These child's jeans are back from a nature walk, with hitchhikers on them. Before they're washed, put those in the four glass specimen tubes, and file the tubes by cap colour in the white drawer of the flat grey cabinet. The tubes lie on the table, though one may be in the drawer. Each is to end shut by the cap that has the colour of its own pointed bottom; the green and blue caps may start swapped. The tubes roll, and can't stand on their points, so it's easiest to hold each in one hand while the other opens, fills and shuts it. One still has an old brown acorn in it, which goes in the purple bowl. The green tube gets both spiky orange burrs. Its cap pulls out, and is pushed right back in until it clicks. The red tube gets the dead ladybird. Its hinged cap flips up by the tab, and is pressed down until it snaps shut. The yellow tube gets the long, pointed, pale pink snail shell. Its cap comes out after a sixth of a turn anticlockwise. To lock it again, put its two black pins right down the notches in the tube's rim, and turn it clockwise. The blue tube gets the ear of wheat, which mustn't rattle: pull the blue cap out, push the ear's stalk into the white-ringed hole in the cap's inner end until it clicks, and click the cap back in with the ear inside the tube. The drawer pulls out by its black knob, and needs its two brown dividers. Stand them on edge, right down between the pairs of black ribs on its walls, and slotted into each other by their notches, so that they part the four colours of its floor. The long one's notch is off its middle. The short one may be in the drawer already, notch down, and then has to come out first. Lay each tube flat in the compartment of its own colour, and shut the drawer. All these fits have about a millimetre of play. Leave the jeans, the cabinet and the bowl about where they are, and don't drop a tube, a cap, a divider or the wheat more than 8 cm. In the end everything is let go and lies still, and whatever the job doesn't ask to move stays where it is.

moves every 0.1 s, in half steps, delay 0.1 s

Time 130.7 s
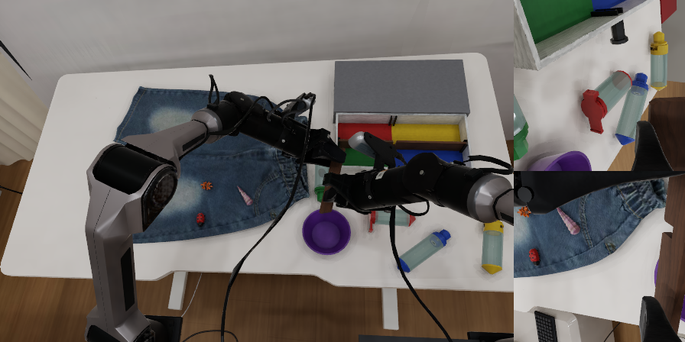C564 R513677314445581520579558482022 L517678335579558481555419480035

R490516505
R492512504
R494506504
R496504504
R496504504
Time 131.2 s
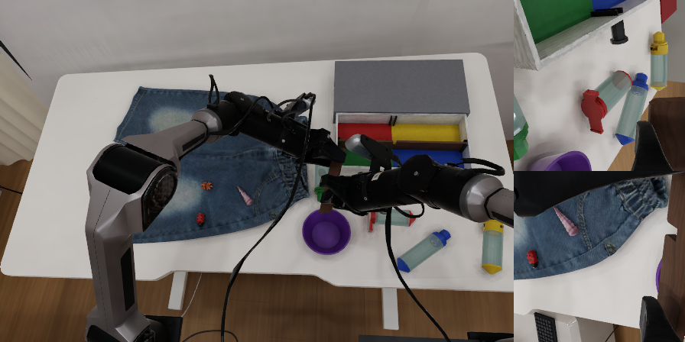C564 R512678314445582520579558481022 L517678335579558481555419480035

R498504504
R498504504
hold
hold
hold
hold
